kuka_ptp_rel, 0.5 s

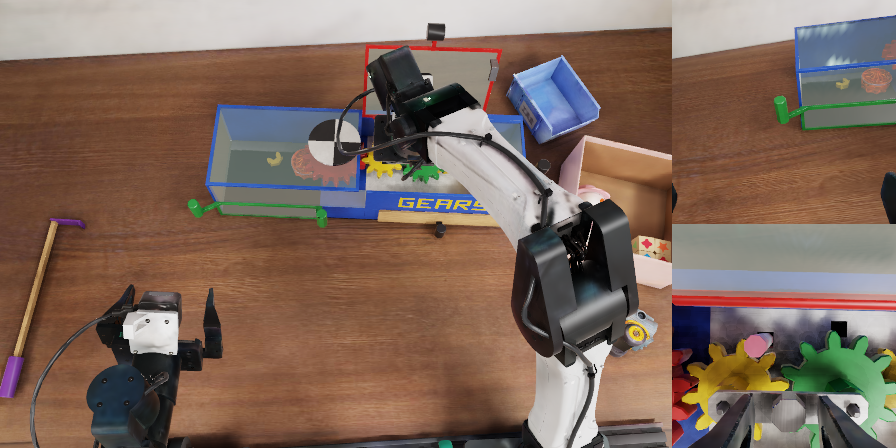R joints 22 119 98 -47 11 25, 462 -96 118, 40 -3 -92, -8 -100 0, 32. L joints 0 1 8 -23 2 8, 225 241 170, 96 -3 -29, -7 -99 -13, 99. Camera 28 23 885, 37 -1 -93, -5 -100 -1

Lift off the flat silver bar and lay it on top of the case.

R: PTP_REL {A1 0.05, A2 0.04, A3 0.15, A4 0.04, A5 0.01, A6 -0.03}
R: GRIP(2.2)
